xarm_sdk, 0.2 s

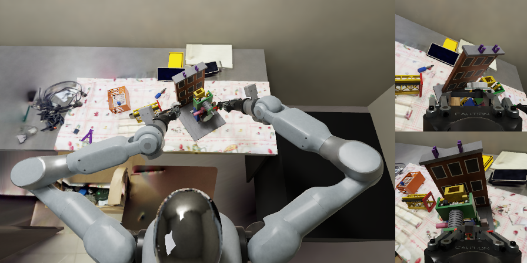R 610 -138 221, 51 51 -69, 50 -83 -24, 16. L 539 80 305, 76 -19 -62, 8 -92 38, 57. Camera -1 -19 1221, 43 -1 -90, -2 -100 0
right.set_servo_cartesian([610.0, -137.7, 221.2, -160.7, -42.7, 17.9])
right.set_gripper_position(132)
left.set_servo_cartesian([539.1, 79.9, 304.6, 148.2, -43.4, 27.8])
left.set_gripper_position(482)

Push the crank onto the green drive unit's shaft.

right.set_servo_cartesian([609.9, -138.0, 221.0, -160.7, -42.7, 17.9])
right.set_gripper_position(0)
left.set_servo_cartesian([531.1, 55.1, 310.9, 147.1, -41.7, 28.8])
left.set_gripper_position(133)
